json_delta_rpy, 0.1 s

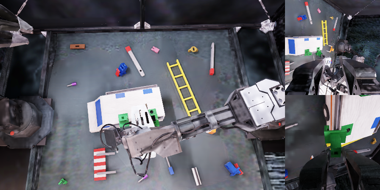R -52 -18 159, 39 -23 -89, 92 17 36, 17. L 69 251 475, 26 -71 -66, 16 -64 75, 27. Camera -188 29 822, 34 -2 -94, -3 -100 1

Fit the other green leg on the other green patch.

{"right": {"position": {"x": 0.2, "y": -0.2, "z": -2.2}, "rotation": {"roll": 0.1, "pitch": 0.0, "yaw": -0.3}, "grip": 0.00}, "left": {"rotation": {"roll": 0.0, "pitch": 0.1, "yaw": 0.1}, "grip": 0.39}}
